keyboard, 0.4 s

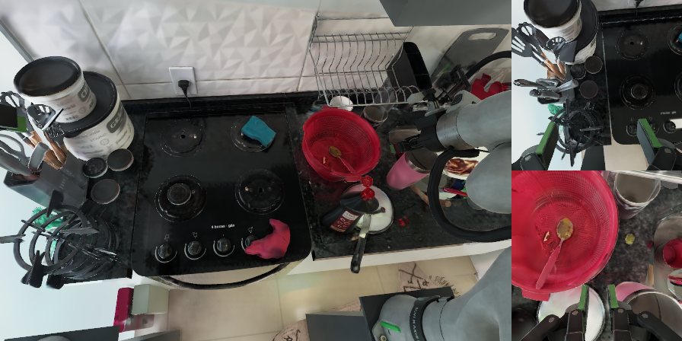R 433 597 410, -12 92 38, 94 -2 34, 26. L -375 322 239, -5 87 48, 100 1 7, 91. Camera 790, 4 88 48, 100 -5 0

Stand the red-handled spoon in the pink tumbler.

R> a73 f36 s23 k6 e11 l3
